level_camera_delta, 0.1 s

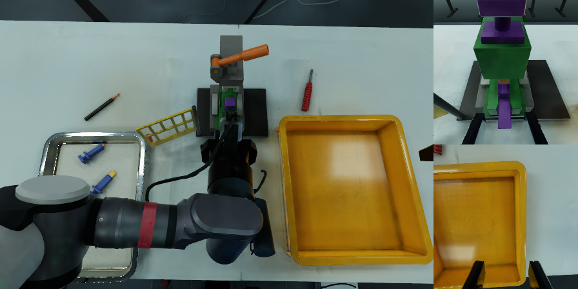R 409 408 104, 4 100 6, 100 -4 -4, 48. L 31 540 184, 1 50 86, 100 0 0, 43. Camera 612, 1 96 29, 100 -1 0

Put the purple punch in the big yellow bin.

L500487503505500500501
